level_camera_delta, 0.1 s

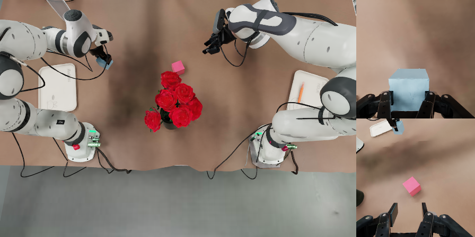R 143 886 576, -62 79 1, 22 16 96, 49. L -420 1013 575, -1 100 -1, 89 1 -45, 52. Camera 1122, 0 97 23, 100 0 0

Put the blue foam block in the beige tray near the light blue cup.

R487506525506495501501 L458495474501499499459
